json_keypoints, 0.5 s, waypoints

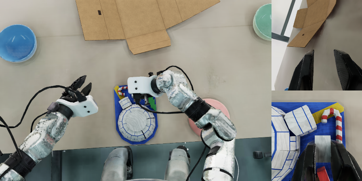R 311 3 21, -2 61 -79, 100 3 -1, 18. L 332 146 118, 80 -47 -37, -55 -34 -76, 28. Camera 140 12 826, 22 -1 -98, -5 -100 0
{"right": {"points": [313.1, -70.2, 116.0, 291.6, 2.9, 21.3, 329.5, 3.9, 21.1]}, "left": {"points": [235.5, 202.1, 162.9, 318.5, 137.9, 99.9, 344.9, 154.0, 136.2]}}

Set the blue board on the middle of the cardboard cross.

{"right": {"points": [314.8, -77.5, 134.7, 302.8, -4.3, 39.8, 322.8, -4.1, 39.5]}, "left": {"points": [235.7, 201.7, 163.2, 318.7, 137.6, 100.2, 345.0, 153.7, 136.3]}}
